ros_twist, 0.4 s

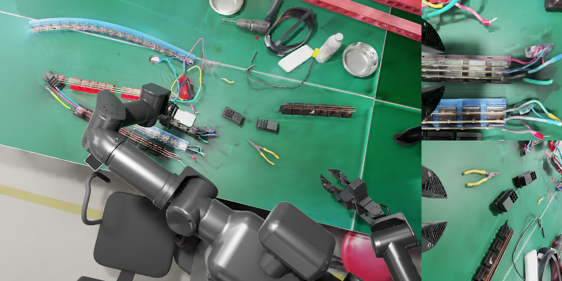R 343 -151 188, 27 65 -71, 93 -38 1, 30. L 214 492 92, 2 -8 -100, -99 -14 0, 43. Camera 77 220 1512, 10 6 -99, 54 -84 1

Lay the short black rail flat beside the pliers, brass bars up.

right_twist: {linear: {x: 0.000, y: 0.000, z: 0.000}, angular: {x: 0.00, y: 0.00, z: 0.00}}
right_gripper: {position: 0.030}
left_twist: {linear: {x: -0.005, y: 0.003, z: -0.037}, angular: {x: -0.02, y: 0.02, z: -0.04}}
left_gripper: {position: 0.042}
